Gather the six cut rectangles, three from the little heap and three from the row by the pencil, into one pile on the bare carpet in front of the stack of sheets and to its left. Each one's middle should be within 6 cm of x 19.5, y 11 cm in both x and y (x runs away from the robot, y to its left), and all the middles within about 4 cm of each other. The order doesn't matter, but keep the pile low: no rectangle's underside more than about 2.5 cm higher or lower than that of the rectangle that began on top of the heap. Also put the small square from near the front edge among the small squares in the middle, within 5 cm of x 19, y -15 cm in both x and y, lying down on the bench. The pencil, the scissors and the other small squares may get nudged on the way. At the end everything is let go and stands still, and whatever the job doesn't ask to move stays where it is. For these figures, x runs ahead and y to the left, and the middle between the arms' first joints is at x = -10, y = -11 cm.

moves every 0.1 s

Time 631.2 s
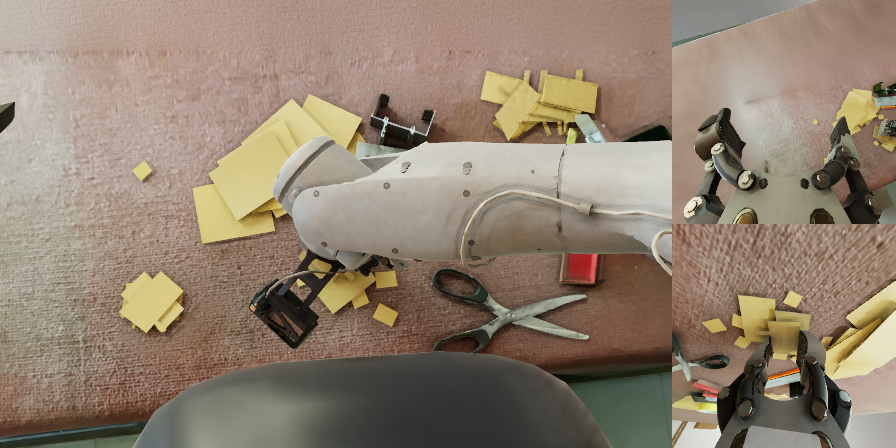C578 R503729288500600500425500566035e570629276 L414666318518555581597502476121e397682205

R497482500500500500506
R493464499
R492471501
R496489501e497488499
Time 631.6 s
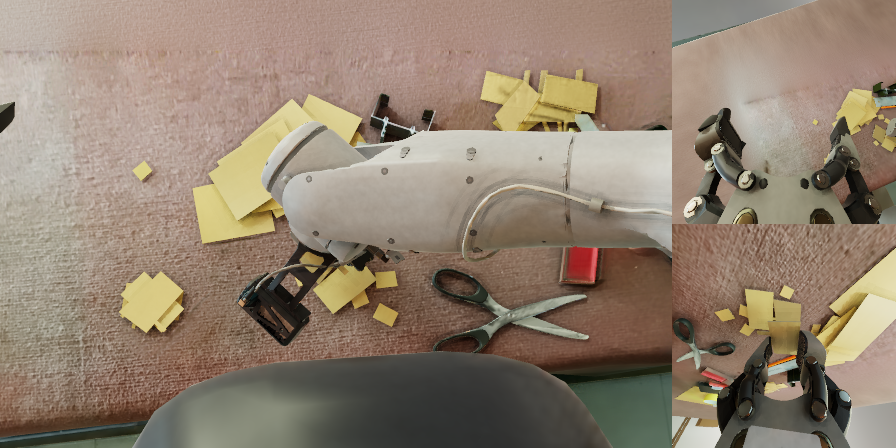C578 R501720288500600500425500567035e570623275 L414666318518555581597502476121e397682205

hold
hold
hold
hold
R487500496500508501508
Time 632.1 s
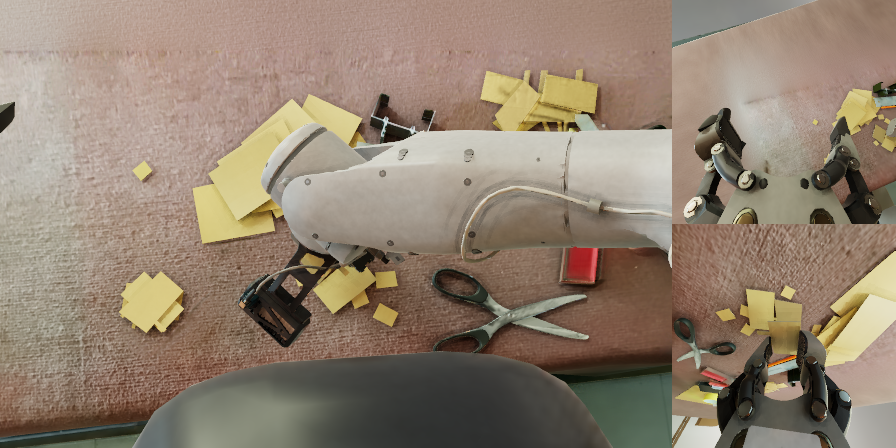C578 R500720288500600500427500568035e568622275 L414666318518555581597502476121e397682205

R475501493500516502500
R468501493501518502500
R467501492500518501500
R465500490500518502500
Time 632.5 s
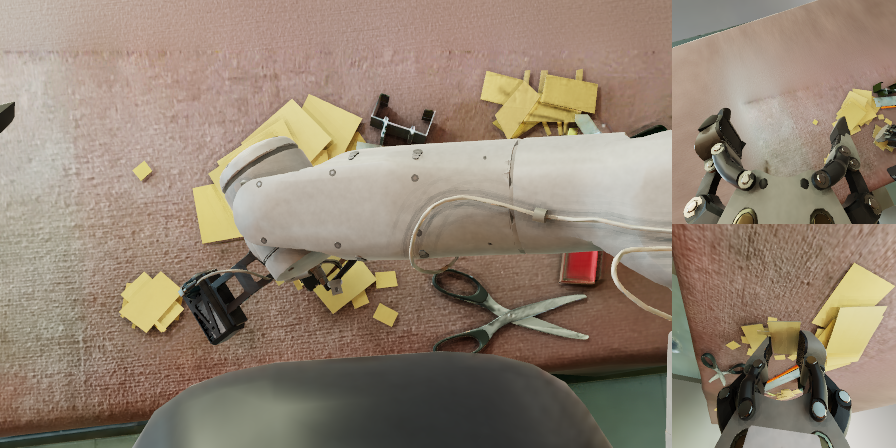C578 R488721284497600500448498585035e559623275 L414666318518555581597502476121e397682205

R464500491500518502500
R465501490500518502500
R465501491500518502500
R465501490500518502500
